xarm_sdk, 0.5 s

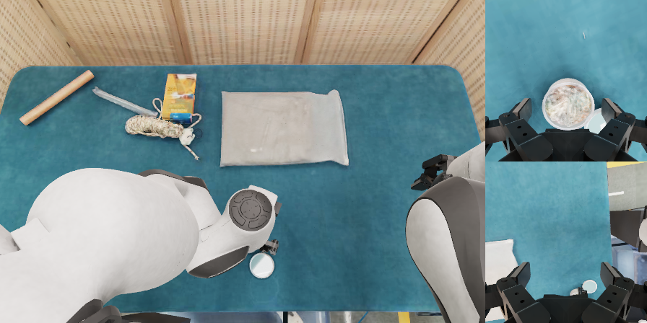R 334 -247 316, 2 1 -100, -100 1 -2, 85. L 291 31 21, 0 0 -100, -24 -97 0, 85. Camera 164 23 869, 37 6 -93, 15 -99 0
right.set_servo_cartesian([334.4, -247.1, 316.3, -178.9, 0.4, -90.4])
right.set_gripper_position(849)
left.set_servo_cartesian([290.9, 31.0, 21.4, -179.8, 0.0, -13.9])
left.set_gripper_position(848)

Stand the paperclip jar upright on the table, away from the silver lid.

left.set_servo_cartesian([293.2, 30.3, 19.4, -179.8, 0.4, -13.9])
left.set_gripper_position(810)
